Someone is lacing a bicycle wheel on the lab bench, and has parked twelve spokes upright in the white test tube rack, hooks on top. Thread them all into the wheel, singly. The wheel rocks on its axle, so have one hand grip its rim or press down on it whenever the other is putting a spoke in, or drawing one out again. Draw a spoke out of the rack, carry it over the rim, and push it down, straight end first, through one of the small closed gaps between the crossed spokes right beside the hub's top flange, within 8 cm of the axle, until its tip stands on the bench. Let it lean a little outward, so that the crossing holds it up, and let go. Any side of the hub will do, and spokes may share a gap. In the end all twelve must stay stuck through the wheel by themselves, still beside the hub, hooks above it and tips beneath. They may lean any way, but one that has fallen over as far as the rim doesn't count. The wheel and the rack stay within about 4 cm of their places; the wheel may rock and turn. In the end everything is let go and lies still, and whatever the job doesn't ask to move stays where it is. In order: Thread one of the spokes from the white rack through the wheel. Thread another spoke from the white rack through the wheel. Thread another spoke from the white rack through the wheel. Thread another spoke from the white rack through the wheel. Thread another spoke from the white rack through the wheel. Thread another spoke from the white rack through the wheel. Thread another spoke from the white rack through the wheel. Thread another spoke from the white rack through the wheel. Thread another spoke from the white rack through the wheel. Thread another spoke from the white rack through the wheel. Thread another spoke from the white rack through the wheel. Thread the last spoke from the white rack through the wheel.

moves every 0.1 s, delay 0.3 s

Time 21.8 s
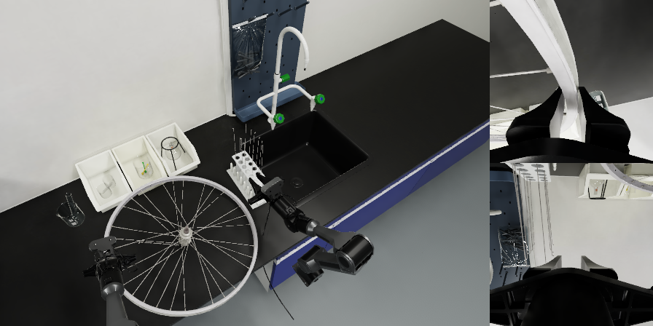C553 R507749425440497580420500440029 L378776350460579547412482456014

R514516536496509497500
R508516535496507498500
R502516526496504498500
R497515523496502498500
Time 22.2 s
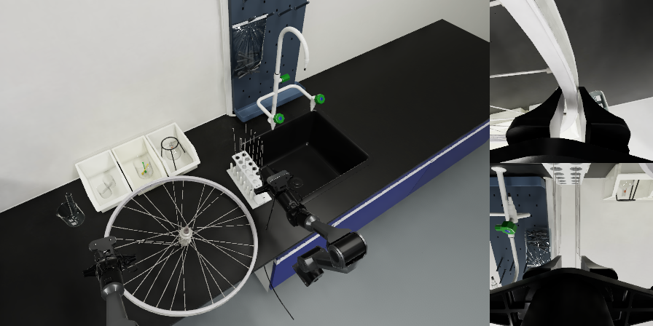C553 R517750436453498588412499453029 L378776350460579547412482456014

R493514522496501498500
R492514522496500498500
R493515517496500498500
R493515514496500498500
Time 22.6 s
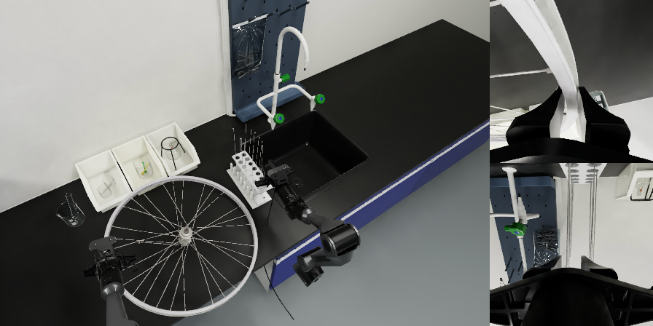C553 R518750443458498591409499458029 L378776350460579547412482456014

R493515513496500498500
R493514513497500498500
R493514513497500498500
R493514512497500498500
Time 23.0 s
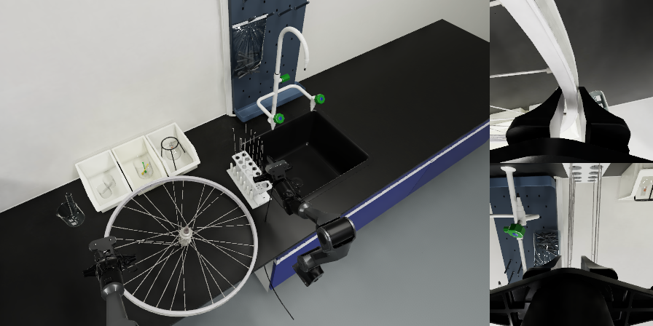C553 R517751448458499591409499458029 L378776350460579547412482456014

R493513511497500498500
R494513509497500498500
R496513506497500498500
R496514505497500498500
